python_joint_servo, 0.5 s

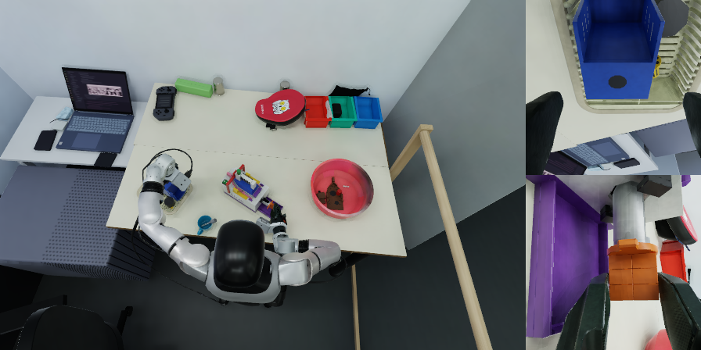R joints -31 -47 84 -36 13 64 -53, 277 -85 46, 94 20 -28, 32 -22 92, 29. L joints -81 72 -75 40 12 -32 -82, 327 329 137, 12 22 -97, -90 44 -1, 73. Camera -127 -45 1083, 47 1 -88, 6 -100 2
right.servo_j([-0.546, -0.818, 1.465, -0.624, 0.232, 1.110, -0.923])
right.gripper.move(0.029)
left.servo_j([-1.408, 1.256, -1.314, 0.693, 0.215, -0.562, -1.437])
left.gripper.move(0.073)

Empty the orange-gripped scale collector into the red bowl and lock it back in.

right.servo_j([-0.615, -0.650, 1.423, -0.524, 0.269, 1.193, -0.878])
right.gripper.move(0.016)
